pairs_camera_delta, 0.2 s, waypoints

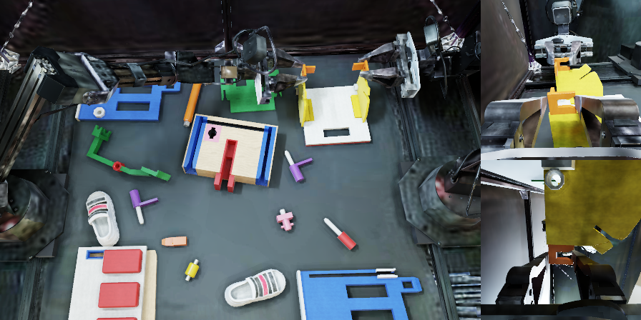R 290 -213 867, -100 -1 2, -1 93 -38, 28. L 139 -203 876, 100 -3 9, 6 95 -32, 28. Camera 837, -1 -39 -92

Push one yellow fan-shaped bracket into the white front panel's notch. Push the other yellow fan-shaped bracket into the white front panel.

R: position x=-8 y=+5 z=+1 rotation rx=-0.5 ry=-0.2 rz=-0.3 grip=-28 | L: position x=+0 y=+2 z=+3 rotation rx=-0.4 ry=-0.5 rz=+0.4 grip=-28
